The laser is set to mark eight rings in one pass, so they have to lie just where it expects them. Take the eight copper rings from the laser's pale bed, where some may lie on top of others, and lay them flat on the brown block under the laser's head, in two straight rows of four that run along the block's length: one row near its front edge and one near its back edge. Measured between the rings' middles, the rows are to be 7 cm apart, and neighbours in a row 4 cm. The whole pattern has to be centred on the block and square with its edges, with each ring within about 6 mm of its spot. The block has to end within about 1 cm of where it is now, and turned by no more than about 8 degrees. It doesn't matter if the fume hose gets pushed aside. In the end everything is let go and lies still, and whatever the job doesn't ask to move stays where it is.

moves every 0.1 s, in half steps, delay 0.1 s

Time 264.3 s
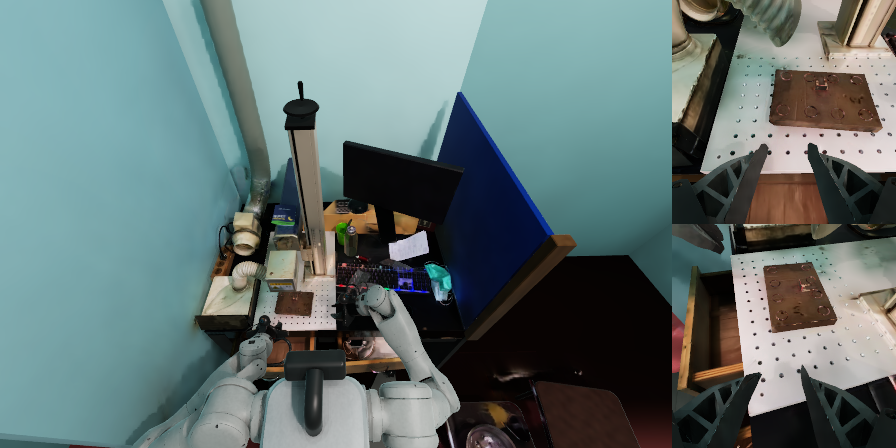C549 R486771369432571518526499597040e565744289 L429771360500571571600499500039e377724254

hold
hold
hold
hold
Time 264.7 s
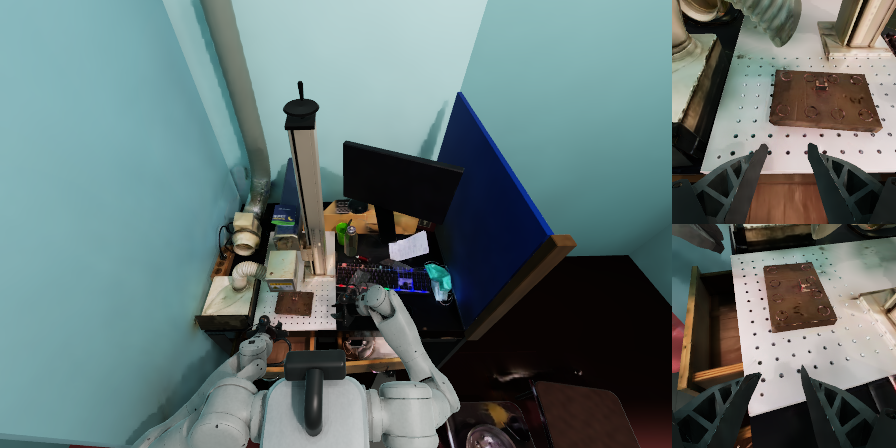C549 R486771369432571518526499597040e565744289 L429771360500571571600499500039e377724254

hold
hold
hold
hold
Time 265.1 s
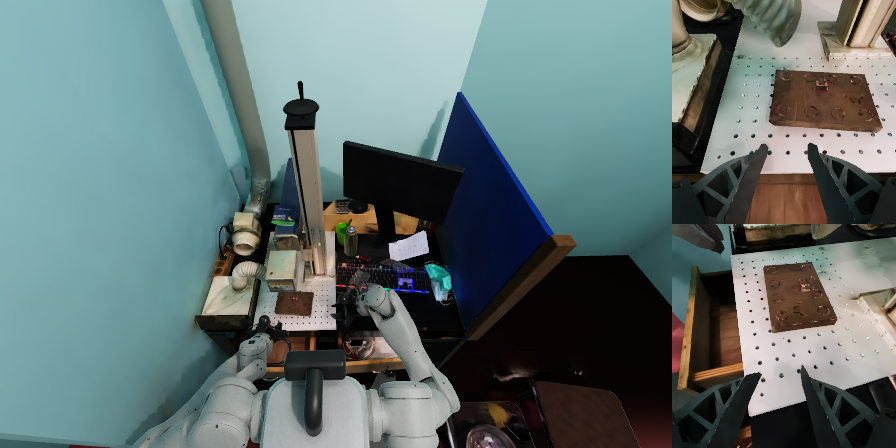C549 R486771369432571518526499597040e565744289 L429771360500571571600499500039e377724254

done
